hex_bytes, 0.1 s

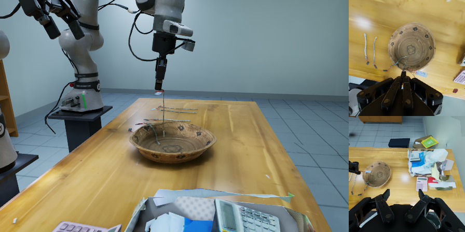R -218 4 539, 43 90 -9, -16 -2 -99, 89. L -56 164 840, -16 99 -1, 7 1 -100, 4. Camera 391, 0 31 95, 100 0 0

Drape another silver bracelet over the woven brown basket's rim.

8008008008008008000007AE85188F7F28127D8FF1
